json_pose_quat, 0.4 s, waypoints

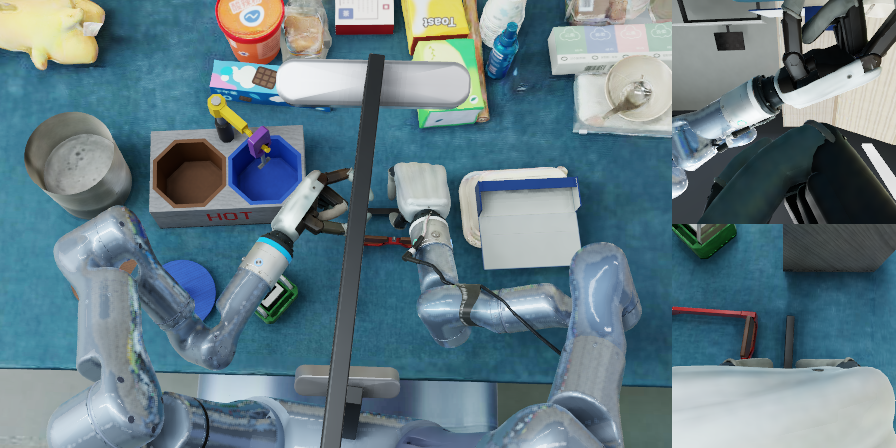R 403 -53 58, -7 47 -88, 99 15 0, 23, tips -14 103 114, -28 126 134, -31 81 85, -49 78 81, -63 79 64. L 352 -12 191, 2 -98 18, 100 3 3, 20, tips 15 100 115, 35 121 134, 29 80 71, 47 78 67, 63 84 55. Camera -44 -4 1356, 30 3 -95, 10 -99 0
{"right": {"position": [0.403, -0.053, 0.058], "rotation": [0.183, -0.631, -0.737, -0.159], "gripper": 0.023, "thumb": [-0.014, 0.103, 0.114], "index": [-0.028, 0.126, 0.134], "middle": [-0.031, 0.081, 0.085], "ring": [-0.049, 0.078, 0.081], "little": [-0.063, 0.079, 0.064]}, "left": {"position": [0.352, -0.012, 0.191], "rotation": [0.559, 0.454, 0.449, -0.529], "gripper": 0.020, "thumb": [0.015, 0.100, 0.115], "index": [0.035, 0.121, 0.134], "middle": [0.029, 0.080, 0.071], "ring": [0.047, 0.078, 0.067], "little": [0.063, 0.084, 0.055]}}

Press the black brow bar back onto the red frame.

{"right": {"position": [0.407, -0.055, 0.058], "rotation": [0.183, -0.632, -0.736, -0.160], "gripper": 0.030, "index": [-0.028, 0.125, 0.134]}, "left": {"rotation": [0.559, 0.454, 0.450, -0.529], "gripper": 0.026, "thumb": [0.015, 0.100, 0.114]}}
